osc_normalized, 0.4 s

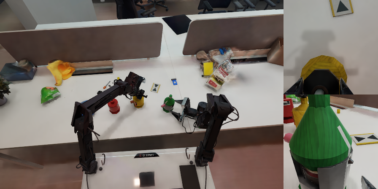R 332 -209 51, 52 85 -14, 85 -52 0, 87. L 400 23 131, 42 -29 -86, -56 -83 1, 40. Camera -153 14 913, 57 -2 -82, -6 -100 -2

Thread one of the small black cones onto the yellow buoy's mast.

[0.000, 0.000, 0.000, 0.000, 0.000, 0.000, -0.99, 0.000, 0.000, 0.000, -0.003, -0.005, -0.014, -0.36]
